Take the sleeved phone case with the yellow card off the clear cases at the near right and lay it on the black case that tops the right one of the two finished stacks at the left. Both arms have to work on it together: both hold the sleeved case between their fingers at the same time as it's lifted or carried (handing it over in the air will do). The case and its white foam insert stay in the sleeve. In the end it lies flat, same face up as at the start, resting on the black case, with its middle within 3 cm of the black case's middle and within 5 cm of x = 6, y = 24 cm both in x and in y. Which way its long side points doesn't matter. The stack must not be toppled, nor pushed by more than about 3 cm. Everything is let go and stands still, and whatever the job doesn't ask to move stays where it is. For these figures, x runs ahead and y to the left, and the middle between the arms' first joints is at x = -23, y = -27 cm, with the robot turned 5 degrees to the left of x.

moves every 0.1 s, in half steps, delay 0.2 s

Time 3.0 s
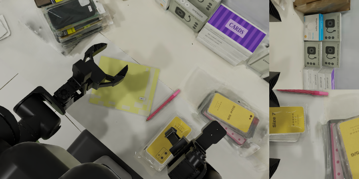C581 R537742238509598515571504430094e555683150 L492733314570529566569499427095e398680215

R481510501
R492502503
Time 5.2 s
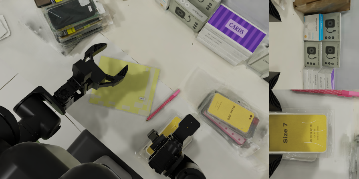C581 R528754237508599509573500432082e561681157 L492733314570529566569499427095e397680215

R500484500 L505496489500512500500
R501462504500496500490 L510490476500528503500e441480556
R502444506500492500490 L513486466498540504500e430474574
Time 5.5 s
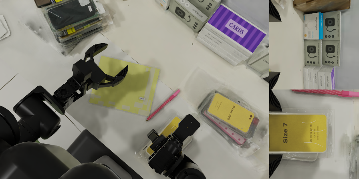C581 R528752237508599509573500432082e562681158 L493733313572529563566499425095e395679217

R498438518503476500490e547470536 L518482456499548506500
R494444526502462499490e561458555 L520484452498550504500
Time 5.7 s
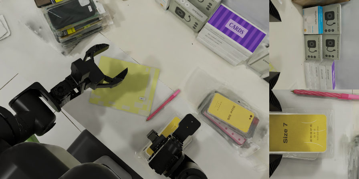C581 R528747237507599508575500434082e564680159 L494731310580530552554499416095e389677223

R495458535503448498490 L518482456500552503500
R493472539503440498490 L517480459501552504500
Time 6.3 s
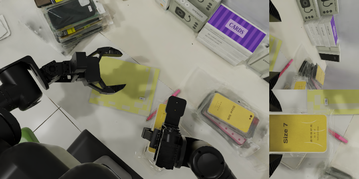C581 R523737246501599512599501484082e576669179 L500725294594534501502499400095e380672245

R496482539500440497490 L521480456502552503500
R490482539502440499490 L519480457502552503500
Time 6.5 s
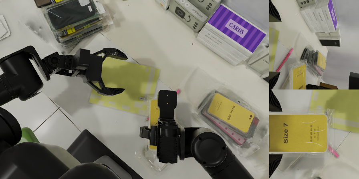C581 R523735250499599512600501506082e577664188 L502724289592536484483500402095e381671252

R493482542502440499490e493450581 L520482459502552503500
R491480540500442497490e487450580 L520480459502552503500
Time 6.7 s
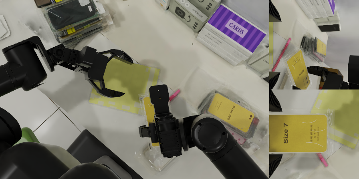C581 R521733254496599512596501528082e577660196 L504722284587537467464499407095e383671260

R495480538500446497490 L520480462504548502500
R491484533500452500490 L519482467504544502500
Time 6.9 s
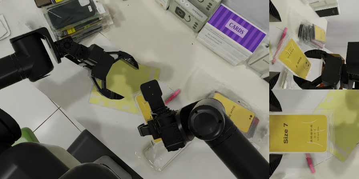C581 R520731258493599511588501548082e575656203 L505720279578538451447499415095e387672266

R494486523500468500490e490476531 L516488477504530502500
R491488516500480500490e503466525 L512492486503518500500
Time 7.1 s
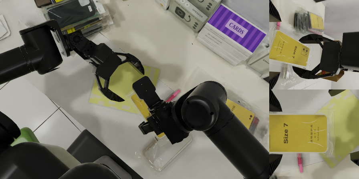C581 R520730261492599509578501563082e574653208 L507718275569540439434499425095e391673271

R500494507502488499490 L504498492500510500500
hold
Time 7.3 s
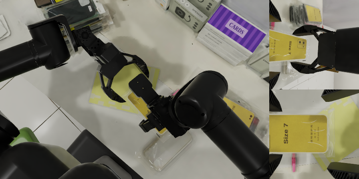C581 R519729262491599508573501568082e573651211 L508717274564541435429500429095e394673274

hold
hold
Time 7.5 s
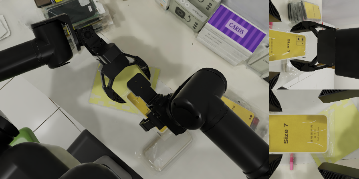C581 R519729263491599509571501570082e573650211 L508717274564541434428500430095e395674275

hold
L506508491501500502500
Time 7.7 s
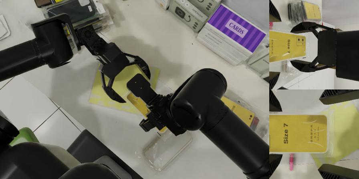C581 R519729263491599508572501570082e573650211 L508717274564540434428500431095e395674275

L512514486501498502500
L514522485
L511528488500498503500
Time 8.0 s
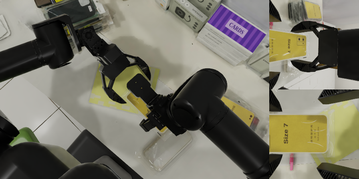C581 R519729263491599508572501570082e573650211 L509719273564541435428500430095e396675274

L508524494
L504516499
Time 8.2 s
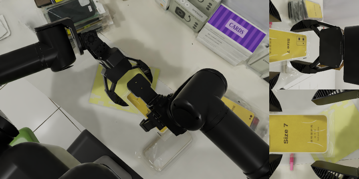C581 R519729263491599508572501570082e573650211 L510722271563542435429499430095e397676273

L501510502500498500471
L500506500500498500471
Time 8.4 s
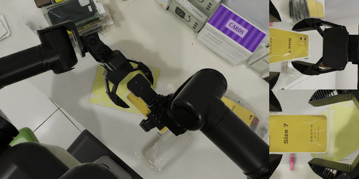C581 R519729263491599508572501570082e573650211 L511723271563542435429499430095e397676273

L500502500500500500475
L500502500500500500485
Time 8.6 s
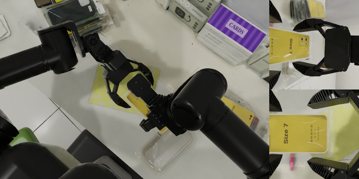C581 R519729262491599508572501570082e573650211 L511724271564542435429499429082e397676273

L500502500500500500485
L500502500500500500485
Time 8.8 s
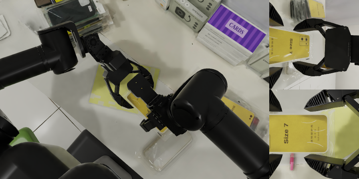C581 R519729263491599509572500570082e573650211 L511724271564542435429499429082e397677273

R497498500 L500500500
R497496500 L500498500
R498492501 L500492500
R498488501e512458514 L500488500
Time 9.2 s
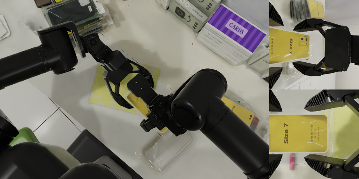C581 R519729262491599509572500570082e573650211 L511724271564542435429499430082e397676273

R498484501500500500514e514446517 L500486503
R501480502502500499513 L501486502
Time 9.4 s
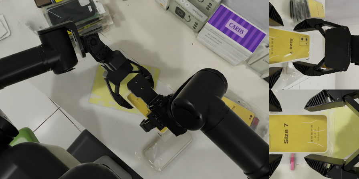C581 R519728262491599508572501570082e574647212 L511723271563542435429499430082e397676273

R500478500502500499511 L501488502
R505478497499500498506e509458509 L501486502
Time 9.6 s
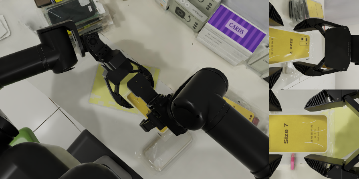C581 R518726263491599509572501570088e575643213 L511722271563542435429499430082e397676273

R516470489e522442500 L490488514499494498490
R532464480 L480492524499488498490
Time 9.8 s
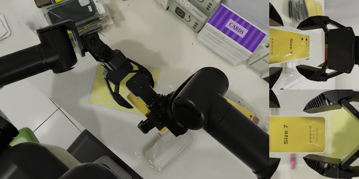C581 R518724262490599508572502569094e576639214 L511721271563542435429499430082e396675273

R544474462 L452498550500476500490
R552484452 L433498571500466500490
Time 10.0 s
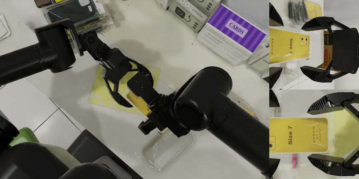C581 R520720260491599508572501569094e579635212 L509720273566541438432499427082e393674273

R551492447e543462446 L414502590501458502490
R546496453e538458449 L407502594501456502490
